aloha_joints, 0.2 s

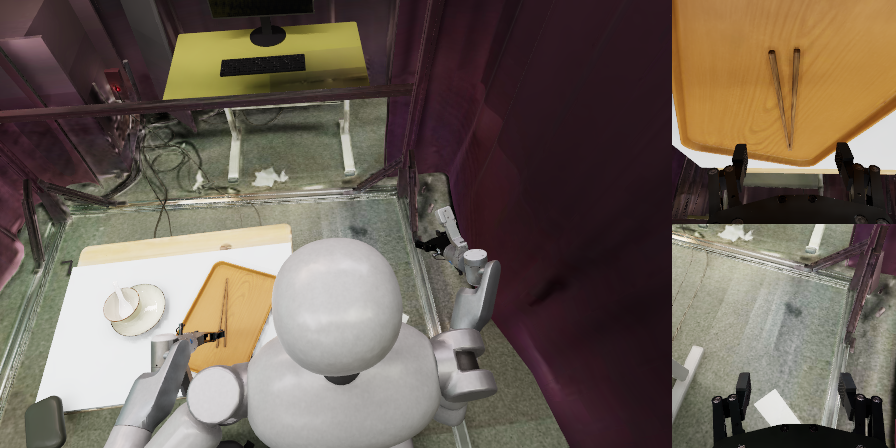R joints -2 9 25 -116 -27 53 61, 462 -329 162, 77 22 -60, 27 -96 -1, 69. L joints 74 50 -51 -136 107 -52 -8, 241 379 115, 46 -10 -88, 9 99 -7, 69. Camera -161 12 1260, 54 -4 -84, -11 -99 -2
[1.299, 0.871, -0.896, -2.367, 1.864, -0.908, -0.132, 0.99, -0.041, 0.160, 0.445, -2.016, -0.470, 0.921, 1.071, 1.00]

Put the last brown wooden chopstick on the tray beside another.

done
